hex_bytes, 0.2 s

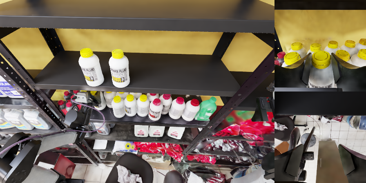R 587 508 295, 1 89 46, 100 1 -4, 87. L -249 526 490, 11 -38 92, 99 -1 -13, 47. Camera 703, 0 74 68, 100 0 0

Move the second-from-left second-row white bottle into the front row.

8008008008008008000008718D57457DF80E7DEF5F
